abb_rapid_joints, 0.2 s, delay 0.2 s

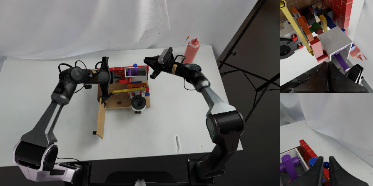R joints 12 110 -80 -86 -49 71, 471 -51 279, 49 84 -23, 86 -51 -5, 7. L joints -15 94 -84 -36 55 -80, 379 86 283, 38 -59 -71, 87 -5 50, 0. Camera -7 -10 940, 42 0 -91, -3 -100 -1
T_ROB_R: MoveAbsJ [11.8,109.6,-80.4,-85.8,-48.7,71.0], vmax, fine, tool0;
T_ROB_R: g_MoveTo 7.4;
T_ROB_L: MoveAbsJ [-14.9,94.0,-83.9,-36.1,54.7,-80.0], vmax, fine, tool0;
T_ROB_L: g_MoveTo 0.0;

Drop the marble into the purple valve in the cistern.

T_ROB_R: MoveAbsJ [14.7,104.7,-73.9,-85.5,-47.2,68.6], vmax, fine, tool0;
T_ROB_R: g_MoveTo 0.0;
